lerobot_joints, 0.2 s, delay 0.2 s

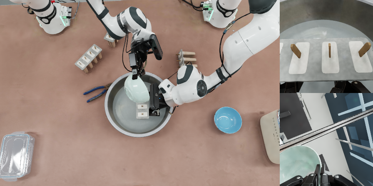R joints 69 36 -5 -105 -112 90 75, 523 -1 336, 95 -12 30, -32 -33 89, 7. L joints 7 63 -48 -102 5 165 72, 558 35 34, -1 -67 -74, -100 2 0, 61. Camera 830 29 1042, -32 -2 -95, 2 100 -3
{"right_j1.pos": 69.0, "right_j2.pos": 35.5, "right_j3.pos": -4.8, "right_j4.pos": -104.8, "right_j5.pos": -111.9, "right_j6.pos": 90.0, "right_j7.pos": 75.1, "right_grip.pos": 8, "left_j1.pos": 7.5, "left_j2.pos": 62.7, "left_j3.pos": -48.0, "left_j4.pos": -101.9, "left_j5.pos": 5.2, "left_j6.pos": 165.4, "left_j7.pos": 71.5, "left_grip.pos": 69}

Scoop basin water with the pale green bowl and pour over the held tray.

{"right_j1.pos": 68.9, "right_j2.pos": 38.1, "right_j3.pos": -4.9, "right_j4.pos": -102.1, "right_j5.pos": -112.2, "right_j6.pos": 89.6, "right_j7.pos": 72.3, "right_grip.pos": 0, "left_j1.pos": 7.2, "left_j2.pos": 63.1, "left_j3.pos": -47.6, "left_j4.pos": -101.8, "left_j5.pos": 5.3, "left_j6.pos": 165.5, "left_j7.pos": 71.6, "left_grip.pos": 24}
